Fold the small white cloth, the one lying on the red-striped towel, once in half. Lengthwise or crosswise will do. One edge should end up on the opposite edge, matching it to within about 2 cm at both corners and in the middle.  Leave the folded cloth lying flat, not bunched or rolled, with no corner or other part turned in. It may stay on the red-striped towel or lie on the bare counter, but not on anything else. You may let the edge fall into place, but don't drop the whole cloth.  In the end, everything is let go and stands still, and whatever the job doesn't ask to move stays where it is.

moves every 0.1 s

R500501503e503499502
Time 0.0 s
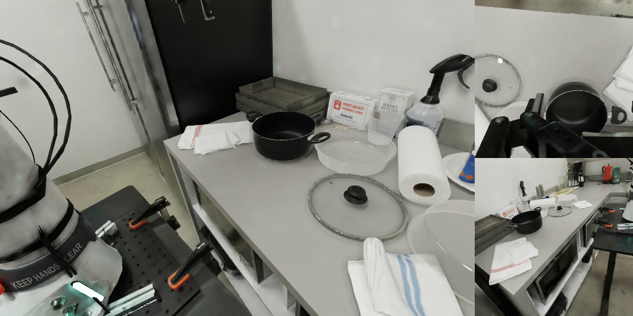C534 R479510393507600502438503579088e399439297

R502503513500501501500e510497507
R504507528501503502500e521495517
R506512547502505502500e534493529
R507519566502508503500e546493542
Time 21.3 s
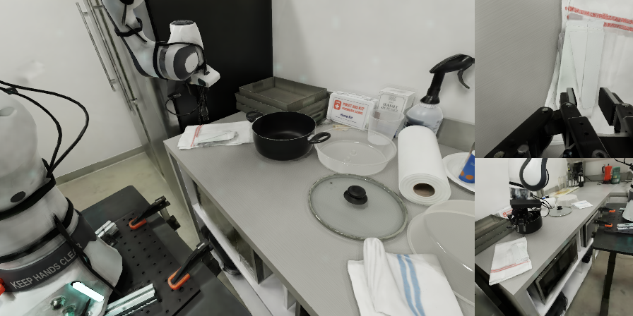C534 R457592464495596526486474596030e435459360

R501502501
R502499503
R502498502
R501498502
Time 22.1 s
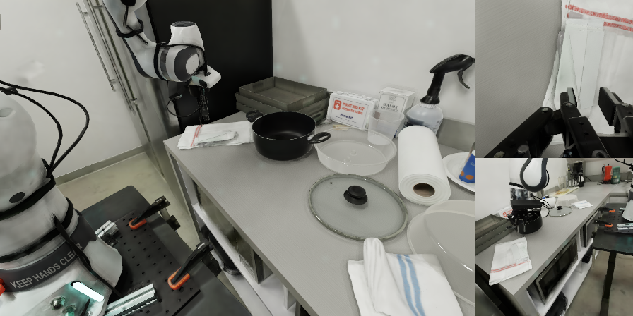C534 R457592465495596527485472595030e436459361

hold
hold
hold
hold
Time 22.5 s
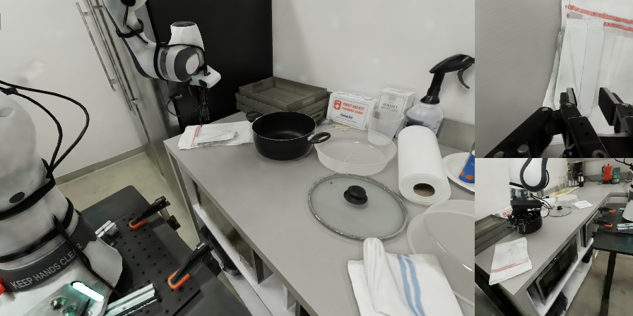C534 R457592465495596527485472595030e436459361

hold
hold
hold
hold
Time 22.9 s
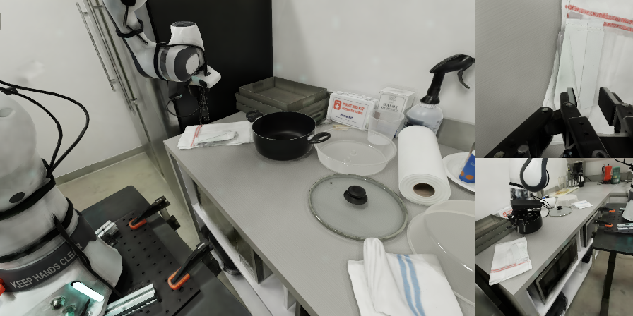C534 R457592465495596527485472595030e436459361

hold
hold
hold
hold
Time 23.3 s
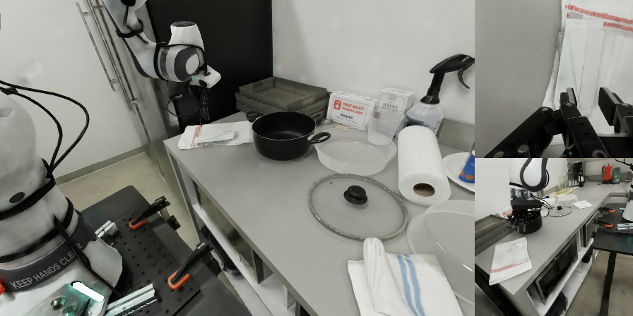C534 R457592465495596527485472595030e436459361

done
